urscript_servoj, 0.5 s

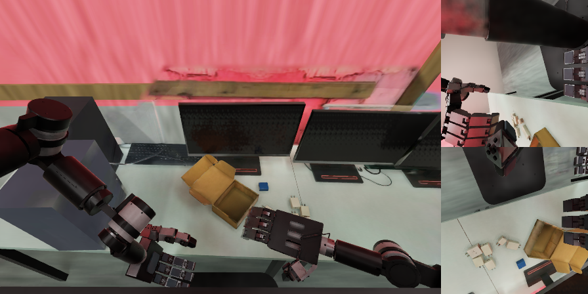R joints 93 -35 -133 -111 80 3 -60, 253 -169 188, 11 -22 -97, -88 -47 0, 114, tips -112 -40 144, -162 -174 130, -136 -196 131, -110 -215 122. L joints -157 -76 34 103 -54 -68 -22, 247 99 156, -12 -99 1, -54 6 -84, 114, tips -111 42 144, -161 175 129, -136 197 129, -109 215 122. Torso joints 100. Base. Camera 43 -1 883, 69 1 -73, 0 -100 0
servoj([1.6239, -0.6056, -2.3140, -1.9456, 1.3910, 0.0510, -1.0396]) # right
rq_move(0) # right
set_thumb([-0.112, -0.040, 0.144]) # right
set_index([-0.162, -0.174, 0.130]) # right
set_middle([-0.136, -0.196, 0.131]) # right
set_ring([-0.110, -0.215, 0.122]) # right
servoj([-2.7420, -1.3305, 0.5938, 1.8027, -0.9351, -1.1888, -0.3808]) # left
rq_move(0) # left
set_thumb([-0.111, 0.042, 0.144]) # left
set_index([-0.161, 0.175, 0.129]) # left
set_middle([-0.136, 0.197, 0.129]) # left
set_ring([-0.109, 0.215, 0.122]) # left
set_torso([0.100])
set_base([0.000, 0.000, 0.0000])

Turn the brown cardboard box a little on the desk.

set_index([-0.161, -0.173, 0.131]) # right
set_middle([-0.136, -0.195, 0.131]) # right
set_thumb([-0.112, 0.041, 0.144]) # left
set_base([0.022, 0.013, 0.0018])
